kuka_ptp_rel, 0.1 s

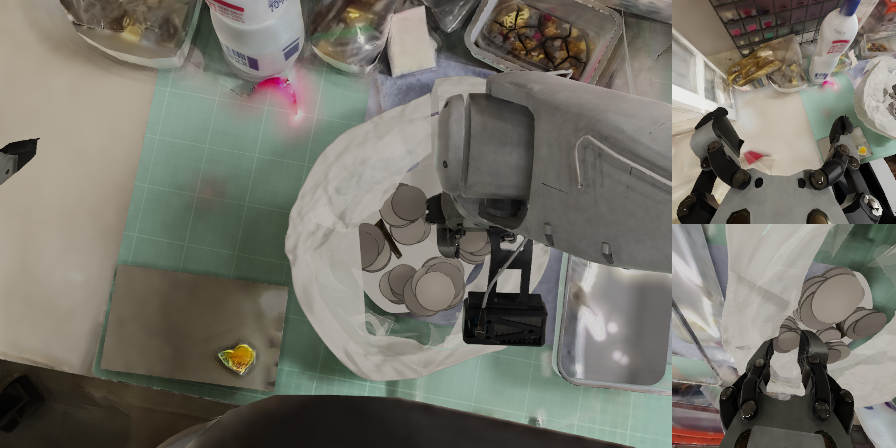R joints 14 -85 -52 -80 -115 -36 -32, 375 -75 38, -9 -4 -99, -16 99 -3, 34. L joints 109 -80 -123 -133 51 -29 -60, 360 351 233, 80 -20 -56, -25 -97 0, 120. Camera 184 22 1030, 17 3 -98, 19 -98 0

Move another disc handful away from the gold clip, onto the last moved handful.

R: PTP_REL {A1 0.00, A2 0.00, A3 0.00, A4 0.00, A5 0.00, A6 0.00, A7 0.05}
R: GRIP(30.0)
